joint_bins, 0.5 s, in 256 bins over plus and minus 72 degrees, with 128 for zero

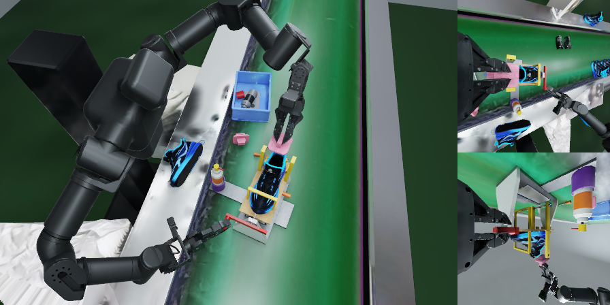R joints 33 -62 11 -106 55 -15 -38, 354 -215 171, 72 69 0, -1 0 100, 20. L joints 60 141 74 -94 55 32 -65, 487 54 390, -7 -50 -87, -98 19 -3, 16. Camera 441 -513 1197, -13 50 -86, 97 24 -1

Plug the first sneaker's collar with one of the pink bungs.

128 128 128 128 128 128 128 0 130 129 128 128 128 128 130 0
